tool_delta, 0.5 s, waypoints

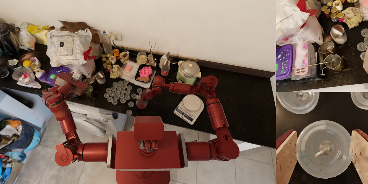R -7 1092 504, -40 91 14, 35 0 94, 40. L -349 737 494, -1 63 78, 85 41 -32, 74. Camera 1137, -1 88 48, 100 1 0

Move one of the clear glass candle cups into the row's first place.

R491483471500501500491 L500500501500500500500
